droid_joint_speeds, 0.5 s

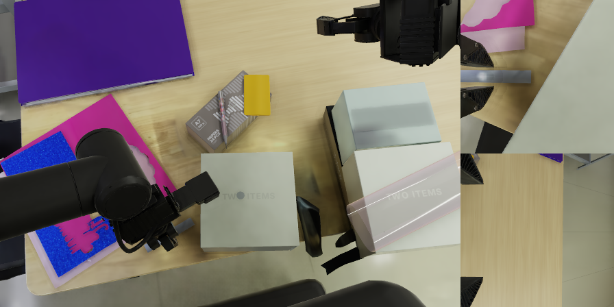R joints -76 -67 83 -103 -113 30 -43, 588 -308 252, 66 0 -75, 0 -100 1, 108. L joints -74 34 -105 -107 91 70 26, 293 125 32, -1 0 -100, -94 -34 1, 28. Camera 154 17 880, 32 -7 -94, -21 -98 0

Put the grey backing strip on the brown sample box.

[0.00, 0.00, 0.00, 0.00, 0.00, 0.00, 0.00, 0.00, 0.03, -0.03, -0.02, 0.05, -0.07, -0.03, -0.05, 0.74]
